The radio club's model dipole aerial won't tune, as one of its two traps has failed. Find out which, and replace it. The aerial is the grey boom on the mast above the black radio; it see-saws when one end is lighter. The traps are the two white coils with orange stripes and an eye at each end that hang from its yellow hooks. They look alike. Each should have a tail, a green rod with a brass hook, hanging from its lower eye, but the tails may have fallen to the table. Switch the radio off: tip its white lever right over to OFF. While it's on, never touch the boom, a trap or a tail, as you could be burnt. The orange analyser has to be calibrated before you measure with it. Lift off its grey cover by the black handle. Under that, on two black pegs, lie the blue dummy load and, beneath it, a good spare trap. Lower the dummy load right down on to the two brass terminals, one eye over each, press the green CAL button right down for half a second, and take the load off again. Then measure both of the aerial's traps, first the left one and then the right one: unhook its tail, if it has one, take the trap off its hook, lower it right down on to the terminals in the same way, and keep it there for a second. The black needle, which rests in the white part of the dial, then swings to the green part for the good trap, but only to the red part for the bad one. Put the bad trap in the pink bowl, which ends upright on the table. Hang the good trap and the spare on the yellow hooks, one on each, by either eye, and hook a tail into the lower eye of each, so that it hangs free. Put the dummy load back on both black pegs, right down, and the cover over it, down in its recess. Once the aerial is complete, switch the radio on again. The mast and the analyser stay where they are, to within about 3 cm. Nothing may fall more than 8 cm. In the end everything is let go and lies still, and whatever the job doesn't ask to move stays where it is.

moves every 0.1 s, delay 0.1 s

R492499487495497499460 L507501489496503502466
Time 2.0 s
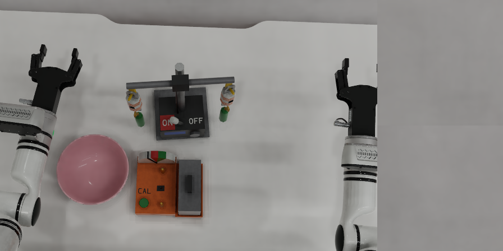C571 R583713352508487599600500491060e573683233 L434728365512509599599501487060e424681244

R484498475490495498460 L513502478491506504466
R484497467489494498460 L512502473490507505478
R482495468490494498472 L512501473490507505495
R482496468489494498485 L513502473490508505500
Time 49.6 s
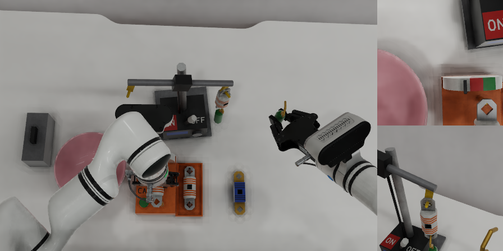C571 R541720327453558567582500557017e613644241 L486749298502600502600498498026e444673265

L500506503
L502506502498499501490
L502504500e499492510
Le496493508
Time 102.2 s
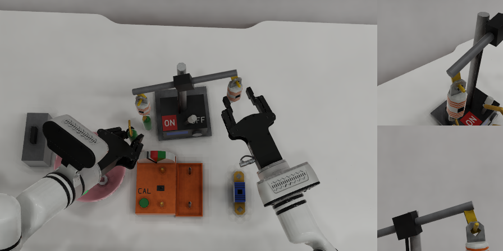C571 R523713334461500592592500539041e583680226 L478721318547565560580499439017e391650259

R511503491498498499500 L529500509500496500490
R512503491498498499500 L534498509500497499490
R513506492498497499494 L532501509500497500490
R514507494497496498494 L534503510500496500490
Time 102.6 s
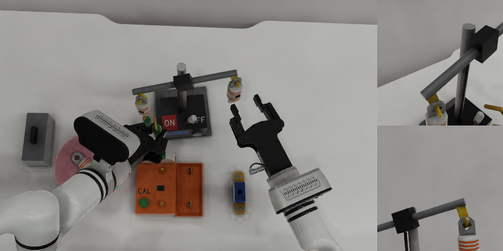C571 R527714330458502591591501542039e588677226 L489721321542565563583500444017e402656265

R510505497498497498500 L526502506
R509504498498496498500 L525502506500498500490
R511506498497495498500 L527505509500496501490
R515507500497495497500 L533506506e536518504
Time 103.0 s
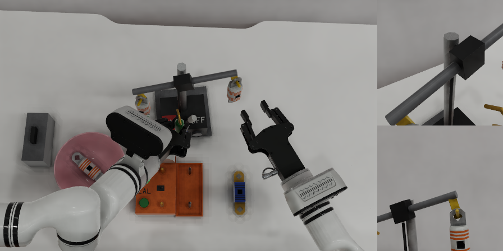C571 R532716329453507588588501547036e594673227 L501723324539565565585500448017e414662270

R513507500497495497500 L530508505500498499490e532516500
R511506500498496497500 L524508505500497499490
R510505499498496497500 L523507505500497500490
R509505499498496498500 L521506504
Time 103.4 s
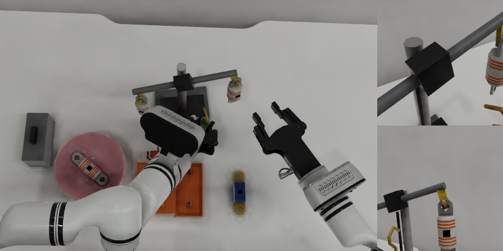C571 R536718329448512584585500553036e599668231 L511726326537565566587500451017e427667270

R510505500498497498500 L519506504500498500490
R508505500498497498500 L517505504
R507504500499497498500 L516505503e520496507
R507504499499497498500 L515505503500499500490e518494508
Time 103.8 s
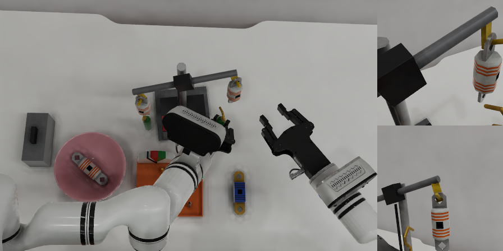C571 R540720329444515582583500556036e602665234 L518729327536565567589499453017e436668271

R508504499498497498500 L514504503
R505502500 L512505503500499500490
L509505505
L506505506e510492507
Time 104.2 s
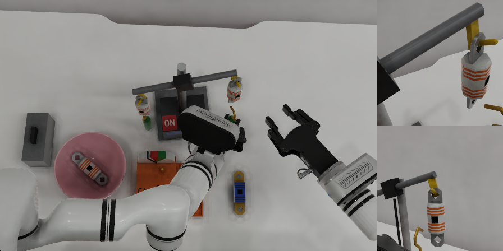C571 R542721329443518580581500558036e603663236 L523731329534566567589500455017e441667272

L504505506e508490509
L501502505
L500502505
L501504505
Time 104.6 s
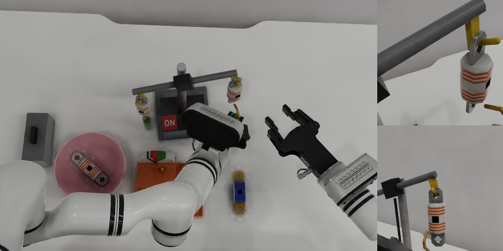C571 R542721329443518580581500558036e603663236 L524732330535566567589499454017e444665274

L500503504e505493506
L502502503e506491507
L502502505
L500502504
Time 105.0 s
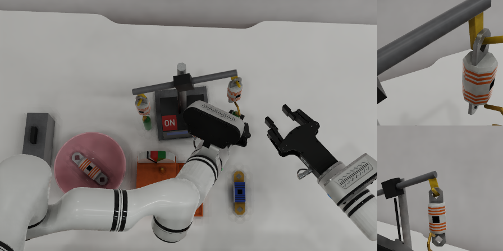C571 R541721329442518580581500558036e603663236 L524734332535566567589499455017e445663276

hold
hold
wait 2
L500503502
L500506504
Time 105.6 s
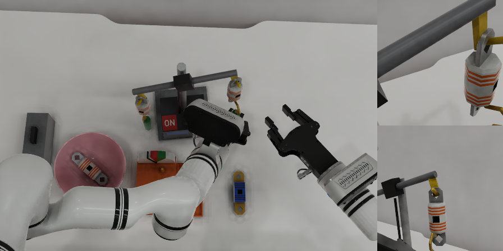C571 R542721329442518580581500558036e603663236 L524734333535566567589499455017e445663276

L499506506
L498506507
L496507510e504495504
L495509512e504494504
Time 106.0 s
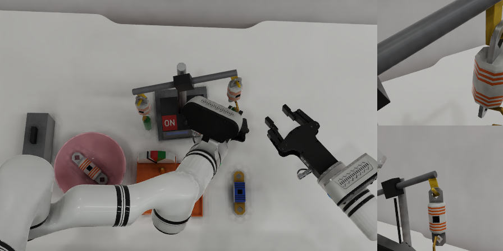C571 R542721329442518580581500558036e603663236 L524738335535566567589499455017e446663276

L496505510
L497506504
L498508500
L497510499
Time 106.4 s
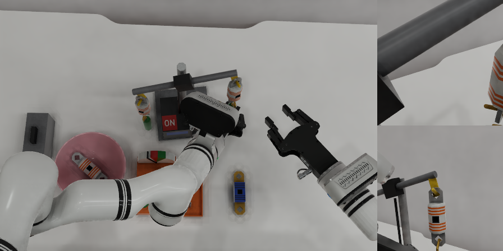C571 R542721329442518580581500558036e603663236 L523740338535565567589500454017e446662276

L498507499
L498506499
L498507499
L497508499
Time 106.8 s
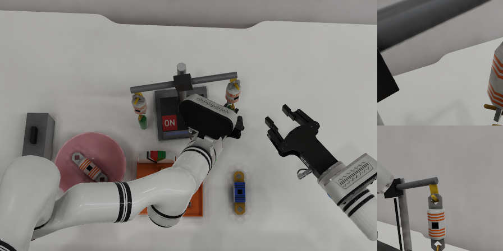C571 R542721329442518580581500558036e603663236 L522743338535565567589500454017e447663275

L498508499
L498506499
L499503499
hold
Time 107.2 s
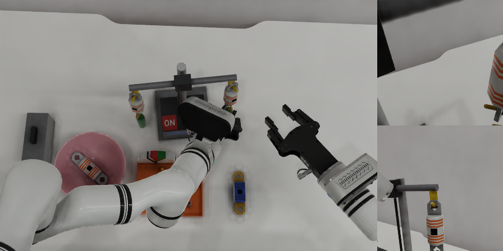C571 R542721329442518580581500558036e603663236 L522745338535565567589500454017e447664274

hold
hold
hold
L499501500500499500520
L499501500500499500520
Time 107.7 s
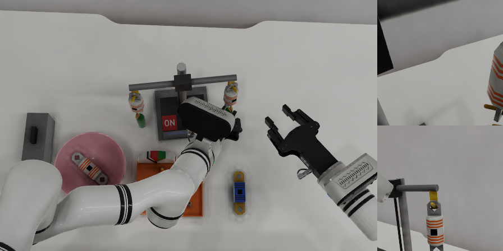C571 R542721329442518580581500558036e603663236 L522745338535565567589500455019e447664274

L500500500500500500517
hold
hold
hold
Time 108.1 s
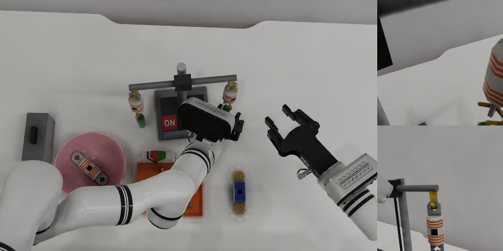C571 R542721329442518580581500558036e603663236 L522745337534566567589500455036e446664274

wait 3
L495491490
L491482481
R501511503494499498500 L483480479497498501500
R502521505488499495500 L477481481494497501500
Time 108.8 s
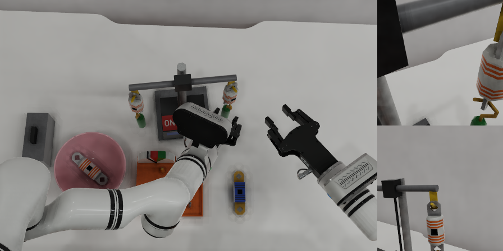C571 R541723329442521579581502559036e604662237 L518739332533567566590500456036e441663276

R502517506490499494500 L480485487495497501500
R501514504491499495500 L478486489494497501500
R501517504489499495500 L473485487492497501500
R501518505489499494500 L468483488492495502500
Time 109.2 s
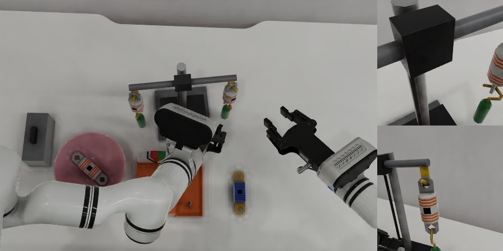C571 R542731331443538573580505559036e606658242 L508733326529574561591497460036e433659279

R500510504494499496500 L480490493495497501500e486495501
R500508501493500496500 L481492493494497501500e485495500
R501513499490501495500 L472492489491495501500
R499513500489501495500 L466489490491495502500
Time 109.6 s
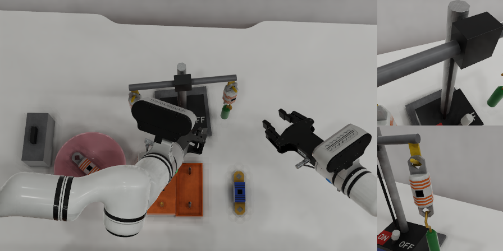C571 R543737331446551567581508559036e606654246 L498729323524580554594495466036e425654280

R498510498489502494500 L465493491490494503490
R498508496488503494500 L464496492490494502490
R498506494489503495500 L469496494491495502493
R498504492490503494500 L468500495491494502500
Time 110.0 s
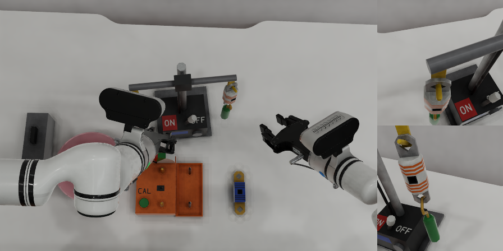C571 R542741330453566559583510554036e606653247 L483727319517588544596495474027e417648281

R495503489490504495500 L466502495490493502500
R494503489490504496500 L466503496490493502500
R495503488490505495500 L466504498491493502500
R494502487490505494500e489514500 L465506498491494502500
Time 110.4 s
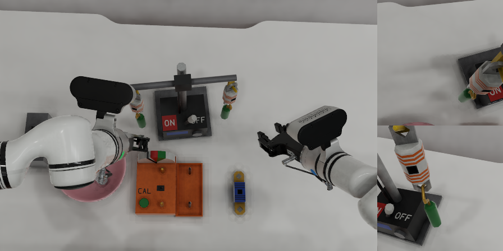C571 R541743325463578551588512546036e604658245 L470728318510594532598495482027e410643280

R492501486491505495500 L463507499491494502500
R492503483489507494500 L463507500492494501500
R490504480487507493500 L463507501492494501500
R490501486491504495500 L474506501495496501500
